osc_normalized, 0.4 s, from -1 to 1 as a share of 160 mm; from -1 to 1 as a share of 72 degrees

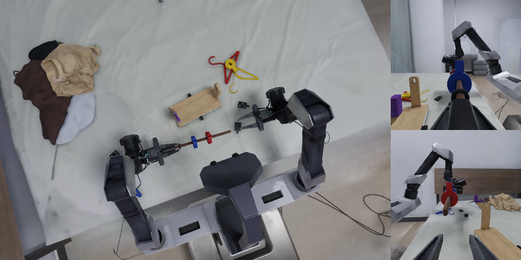R 288 -168 201, 6 99 -15, 100 -6 -3, 33. L 285 128 218, -6 -99 -13, -100 6 1, 20. Camera 173 82 1302, 14 -5 -99, -34 -94 0

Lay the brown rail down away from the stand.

[-0.047, 0.096, 0.062, 0.023, -0.002, 0.006, 0.27, 0.000, 0.000, 0.000, 0.000, 0.000, 0.000, 1.00]
